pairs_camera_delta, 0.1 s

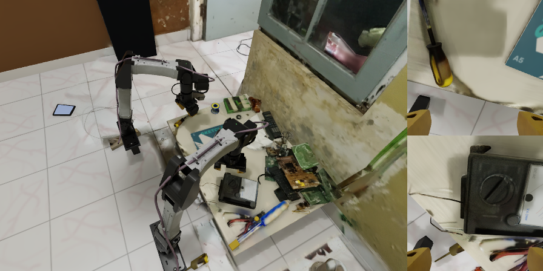R 102 134 867, -1 61 79, 99 14 -9, 63. L -84 -125 1092, -4 61 79, 67 60 -43, 59. Camera 938, 0 -60 -80

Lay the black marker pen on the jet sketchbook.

R: position x=+0 y=+0 z=+0 grip=+1 | L: position x=-19 y=-20 z=-8 rotation rx=+0.5 ry=+3.2 rz=+2.5 grip=+1
